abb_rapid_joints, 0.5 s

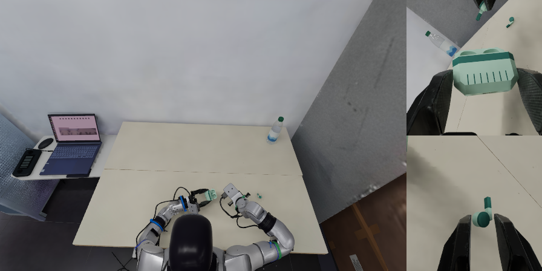R joints -41 -75 20 -36 83 72 -24, 304 -184 113, 67 9 -74, 55 -73 41, 18. L joints -33 24 -34 23 13 -40 -21, 305 -51 83, 35 -94 -1, -62 -22 -76, 54. Camera -78 -17 1008, 65 -1 -76, 1 -100 2
T_ROB_R: MoveAbsJ [-41.0,-74.9,20.4,-35.8,83.2,71.6,-24.2], vmax, fine, tool0;
T_ROB_R: g_MoveTo 18.5;
T_ROB_L: MoveAbsJ [-32.6,24.1,-34.1,22.9,13.0,-40.2,-21.2], vmax, fine, tool0;
T_ROB_L: g_MoveTo 53.9;

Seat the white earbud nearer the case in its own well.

T_ROB_R: MoveAbsJ [-55.4,-80.0,36.0,-41.3,53.0,67.1,11.2], vmax, fine, tool0;
T_ROB_R: g_MoveTo 11.1;
T_ROB_L: g_MoveTo 13.2;
